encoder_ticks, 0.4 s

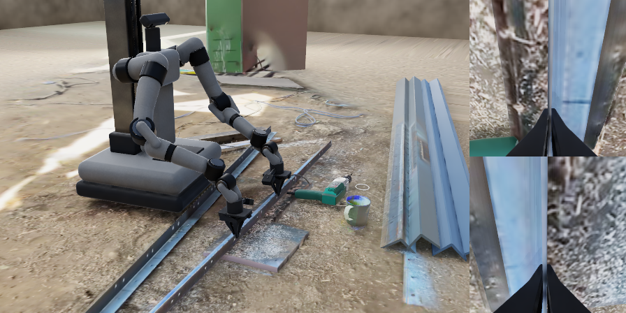R joints -11 40 -21 -84 -44 16 -67, 459 -336 50, 7 -1 -100, 99 -14 7, 3. L joints -21 3 -39 -68 -64 27 -70, 510 31 59, 8 -2 -100, -99 14 -9, 3. Camera 950 -1722 877, -32 88 -34, 94 34 0
1925,2509,1812,1089,1549,2232,1291,3,1814,2088,1608,1278,1324,2351,1247,3

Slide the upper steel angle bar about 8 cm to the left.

1920,2486,1789,1072,1531,2271,1282,0,1815,2128,1624,1256,1344,2325,1252,0
